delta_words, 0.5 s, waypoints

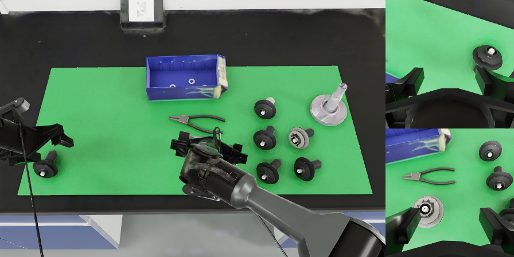R 35 701 355, 13 80 58, 97 1 -23, 81. L -349 721 356, 30 93 20, -91 34 -23, 81. Camera 849, -1 87 50, 100 1 0

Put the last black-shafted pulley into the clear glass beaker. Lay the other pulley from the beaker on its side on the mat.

R left 33 up 2 away 3 tipaway 4 ccw 6 open 1 L left 51 down 13 near 12 tipaway 1 cw 8 tipleft 10 open 1
